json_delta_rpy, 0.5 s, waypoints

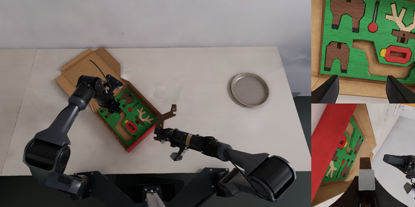R 202 -27 139, 37 85 -38, -11 45 89, 10. L 323 176 144, 2 -11 -99, -65 -76 7, 57. Camera 7 -11 956, 37 -1 -93, -2 -100 0

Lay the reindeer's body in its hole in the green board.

{"right": {"rotation": {"roll": 0.0, "pitch": 0.0, "yaw": 0.1}, "grip": 0.00}, "left": {"position": {"x": -90.0, "y": -173.8, "z": 64.3}, "rotation": {"roll": -18.7, "pitch": 8.7, "yaw": 27.7}}}
